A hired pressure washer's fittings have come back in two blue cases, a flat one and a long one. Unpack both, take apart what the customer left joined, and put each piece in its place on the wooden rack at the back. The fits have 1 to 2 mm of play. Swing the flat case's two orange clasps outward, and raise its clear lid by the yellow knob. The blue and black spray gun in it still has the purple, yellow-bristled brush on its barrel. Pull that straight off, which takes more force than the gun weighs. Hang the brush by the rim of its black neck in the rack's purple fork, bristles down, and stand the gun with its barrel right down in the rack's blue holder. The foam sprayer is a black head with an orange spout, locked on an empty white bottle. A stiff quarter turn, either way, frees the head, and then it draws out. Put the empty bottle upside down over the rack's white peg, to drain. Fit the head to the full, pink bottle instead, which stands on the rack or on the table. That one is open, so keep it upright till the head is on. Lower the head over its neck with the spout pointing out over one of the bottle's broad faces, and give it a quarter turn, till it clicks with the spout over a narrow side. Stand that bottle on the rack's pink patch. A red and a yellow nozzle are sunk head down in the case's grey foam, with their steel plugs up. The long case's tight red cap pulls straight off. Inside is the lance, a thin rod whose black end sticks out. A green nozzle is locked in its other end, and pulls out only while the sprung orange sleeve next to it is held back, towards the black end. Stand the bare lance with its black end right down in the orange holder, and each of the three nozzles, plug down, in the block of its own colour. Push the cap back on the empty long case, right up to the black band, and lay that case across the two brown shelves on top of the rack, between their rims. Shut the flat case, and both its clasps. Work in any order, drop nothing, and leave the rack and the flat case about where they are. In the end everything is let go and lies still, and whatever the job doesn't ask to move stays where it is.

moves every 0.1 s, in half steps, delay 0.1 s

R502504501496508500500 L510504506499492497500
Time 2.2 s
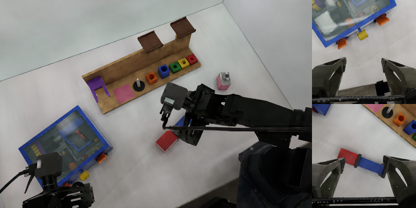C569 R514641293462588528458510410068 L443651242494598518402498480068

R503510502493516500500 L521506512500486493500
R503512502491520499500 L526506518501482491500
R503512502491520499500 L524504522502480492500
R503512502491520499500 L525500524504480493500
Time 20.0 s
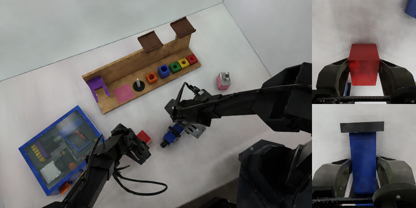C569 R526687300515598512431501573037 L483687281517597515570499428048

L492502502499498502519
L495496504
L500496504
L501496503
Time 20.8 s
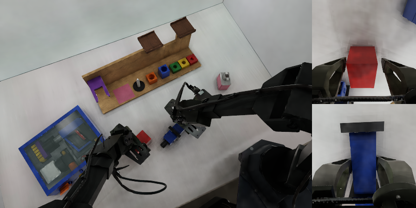C569 R526687300515598512431501573037 L482687281516598515570499429068

L495470497
L495470492
L494468490
L494464487
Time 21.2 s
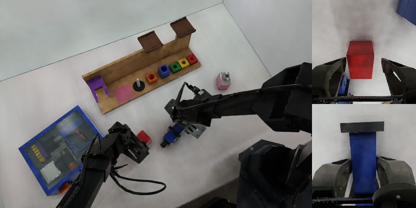C569 R526687300515598512431501573037 L481682282516597516570500429068

L494474487
L496486488
L497496489
L509490489501500498500
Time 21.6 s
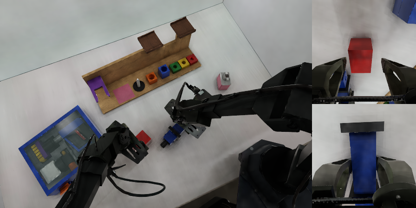C569 R526687300515598512431501573037 L481678281516597516570500429068

L517484487503498499500
L527478486504498498500
L534480483504500498500
L535480484504500498500
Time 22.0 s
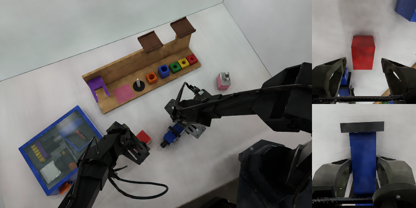C569 R526687300515598512431501573037 L482676281517597518572500430068

L526484488
L527492486503502499500
L531496488
L538496488501504498500
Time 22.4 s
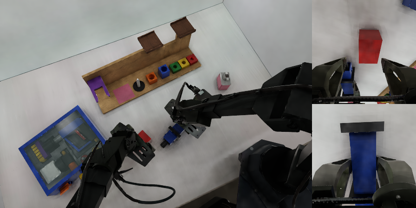C569 R526687300515598512431501573037 L486674280518596520572501431068

L540496487501506498500
L538496488
L534496490502504497500
L533494492
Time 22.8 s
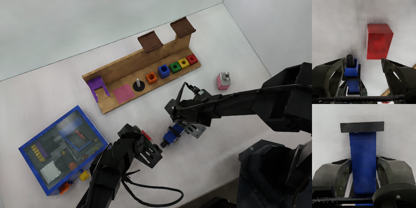C569 R526687300515598512431501573037 L492674279519596520571501430068

L528496491
L524496491
L521500492500502500475
L521500496501502498475
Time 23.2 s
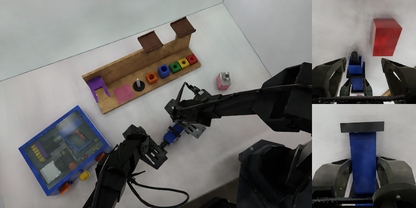C569 R526687300515598512431501573037 L496674278520596521571501430062

L522502494501502498486
L521504496
L519508495
L519508495
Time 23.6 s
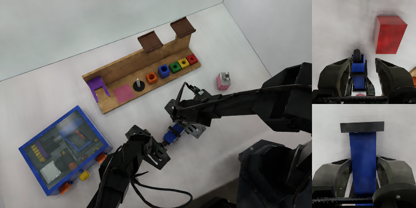C569 R526687300515598512431501573037 L498674278520596521571501430043

L518508497
L517508499
L517508499
L517506499498500499500
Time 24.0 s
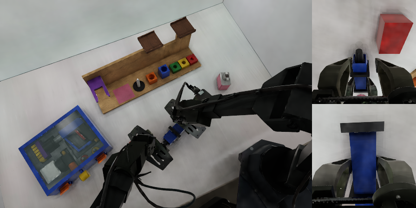C569 R526687300515598512431501573037 L500675278520596521571501430043

L518506497
L518506497
L517508494
L516508496
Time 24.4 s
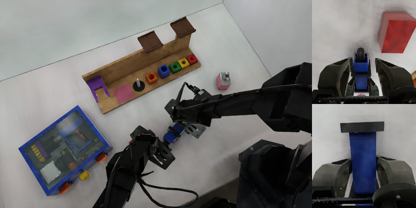C569 R526687300515598512431501573037 L501675278521596521572500430043

L515506498
L513504498
L509504496
L508502498
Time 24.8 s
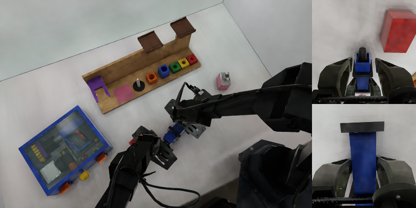C569 R526687300515598512431501573037 L503676278521596521572500430043

L507504497
L507504497
L508500498
L505500499
hold
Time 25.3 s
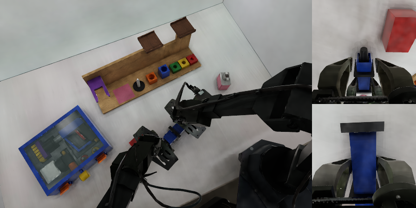C569 R526687300515598512432501573037 L504676278521596521571500430043

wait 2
L502512504
L506522506
L508528510
L508530510
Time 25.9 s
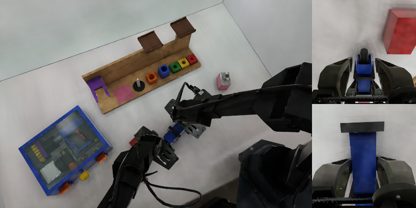C569 R526687300515598512432501573037 L504679278521596520572500430043

L507526509
L507524509
L507528509
L506524506
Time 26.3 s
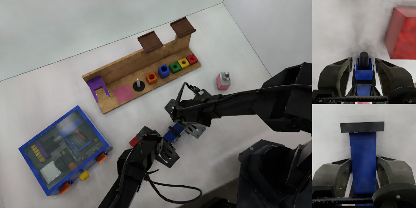C569 R526687300515598512432501573037 L505684280521596520572499430043

L504516505
L504510505
L502504504
hold
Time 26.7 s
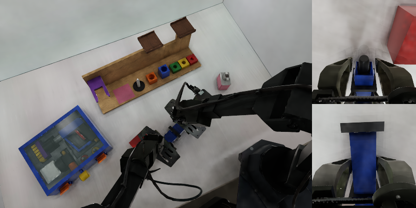C569 R526687300515598512432501573037 L506687281521596520572499430043

hold
hold
hold
hold
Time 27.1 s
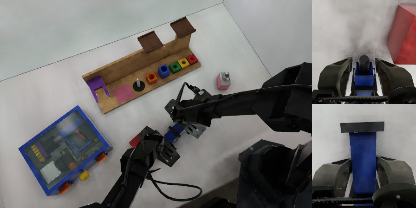C569 R526687300515598512432501573037 L506687281521596521571500430043

L499500502501500498460
L499500502501500498460
L500500500500498500472
L498500499500500500482
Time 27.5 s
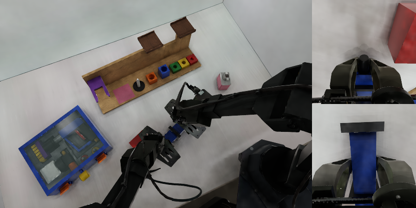C569 R526687300515598512432501573037 L507687281521595521571500430020

L498500499500500500482
L498500499500498500482
L491500492
L481500482
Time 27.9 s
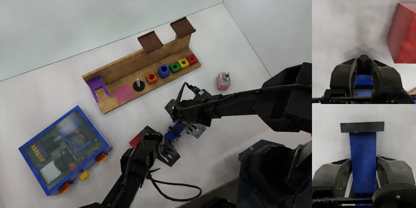C569 R526687300515598512432501573037 L507687281521595521571500430020

L480498479
L475498476
L471498474
L470498473
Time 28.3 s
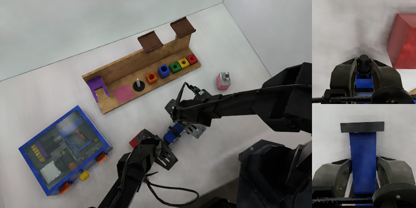C569 R526687300515598512432501573037 L504687278521595521571500430020

L470496473
L474498477
L474498477
L471498474
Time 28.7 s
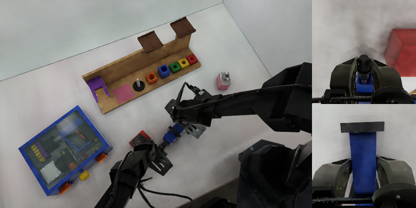C569 R526687300515598512432501573037 L500687274521595521571500430020

L471498471
L470498473
L475498476
L473498475
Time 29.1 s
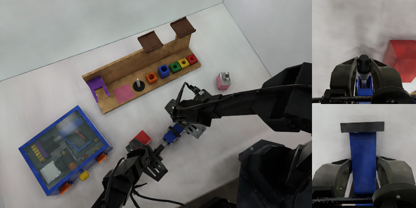C569 R526687300515598512432501573037 L496687270522595521571500429020

L473498475
L470498473
L471498471
L475498476497498501490
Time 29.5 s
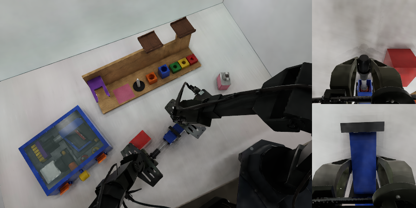C569 R526687300515598512432501573037 L492687266522595521571500429020

L475498476
L473500472
L471500471
L469500470
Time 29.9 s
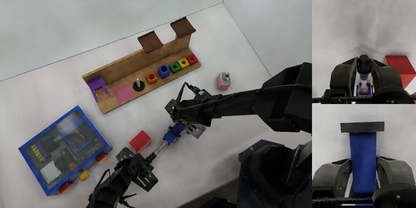C569 R526687300515598512432501573037 L489687263522595520570499429020

L474500473
L474500473
L474500470
L472502469
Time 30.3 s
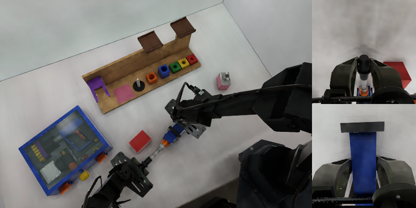C569 R526687300515598512432501573037 L485687259522595521570499429020

L472502469
L474502473
L474500473
L474502470
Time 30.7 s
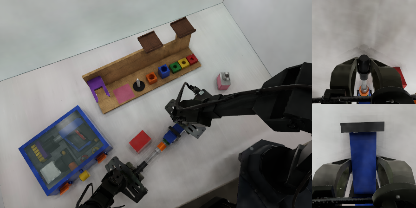C569 R526687300515598512432501573037 L481686256522595521570500429020

L473502467
L471502466
L475502471
R500500500500500500520 L485502479
